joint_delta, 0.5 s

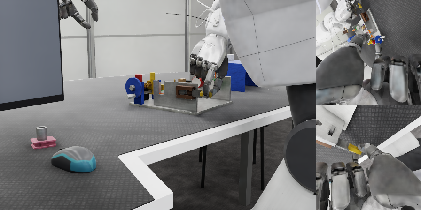R joints 110 -11 -51 113 -119 -12 -6, 221 51 62, 10 7 -99, -1 -100 -7, 10, tips -46 -88 191, -46 -107 193, -28 -79 94, -8 -80 88, 11 -86 81. L joints 145 -70 -60 90 -58 39 9, 413 305 265, -44 -49 -75, 87 -1 -50, 24, tips -48 82 190, -47 115 190, -26 85 90, -5 87 85, 13 92 75. Camera -397 926 251, 67 -72 -20, -73 -68 0

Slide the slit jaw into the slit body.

R498500500495497498500490t500500500i500500500m500500500 L500500500500500500500503t500501500i500499500
